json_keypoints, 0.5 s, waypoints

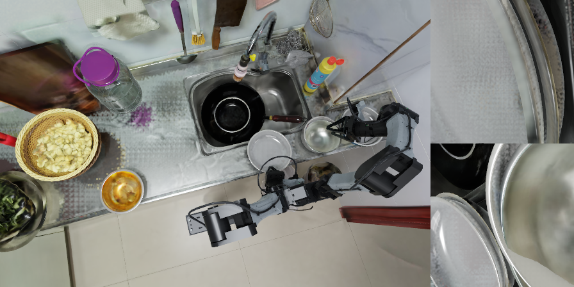R 213 -307 154, 35 61 -71, -40 -59 -70, 46. L 128 -52 61, 67 -21 -72, -71 14 -70, 16. Camera 56 207 1085, 23 -6 -97, -25 -97 0
{"right": {"points": [171.1, -380.6, 238.6, 225.8, -287.4, 176.8, 199.5, -326.1, 130.3]}, "left": {"points": [48.1, -27.2, 146.9, 115.5, -49.6, 48.5, 140.6, -54.5, 73.3]}}

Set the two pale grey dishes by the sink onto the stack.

{"right": {"points": [211.6, -314.1, 238.5, 227.4, -208.1, 175.3, 219.5, -254.7, 129.5]}, "left": {"points": [27.2, -9.9, 188.3, 92.2, -27.2, 87.3, 118.3, -30.7, 110.9]}}
